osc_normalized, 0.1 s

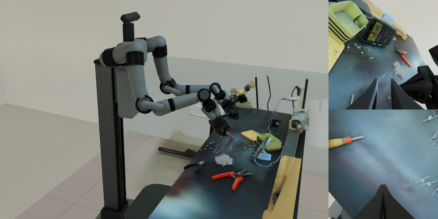R 569 -79 56, 29 43 -86, 61 -77 -18, 0. L 612 48 108, 53 -81 -24, -40 -49 78, 17. Base. Camera 794 -1804 816, -28 90 -34, 95 30 0

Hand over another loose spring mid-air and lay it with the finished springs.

[0.039, -0.003, 0.023, 0.098, 0.006, -0.025, 1.00, 0.000, 0.000, 0.000, 0.000, 0.000, 0.000, 0.61, 0.000, 0.000, 0.000]
